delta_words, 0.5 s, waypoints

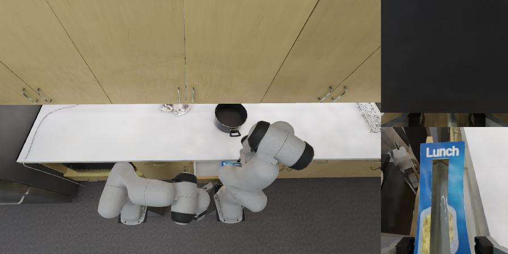R 337 1190 350, -50 87 -2, -1 2 100, 58. L 187 1342 261, 87 0 49, 0 100 0, 40. Camera 1230, 0 88 48, 100 -1 0

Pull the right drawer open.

R right 2 down 16 away 10 tipaway 1 close 40 L away 1 tipaway 0 open 1
